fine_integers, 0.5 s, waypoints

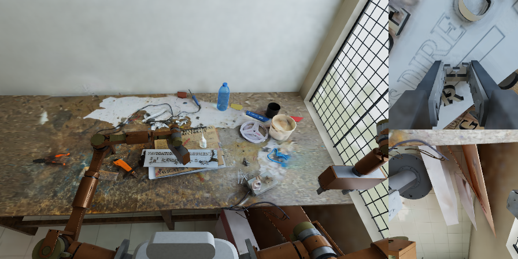R 196 -532 333, -1 2 -100, -1 -100 -2, 84. L 503 62 34, -3 -2 -100, -78 -62 3, 16. Camera -85 -40 1053, 63 1 -78, 0 -100 -2
19602,-53167,33289,-31222,148,225,8364,50273,6245,3395,28022,-13583,-311,1629

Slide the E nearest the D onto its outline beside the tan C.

19609,-53157,33305,-31222,143,220,8364,51026,6012,4571,27312,-15014,-346,1480
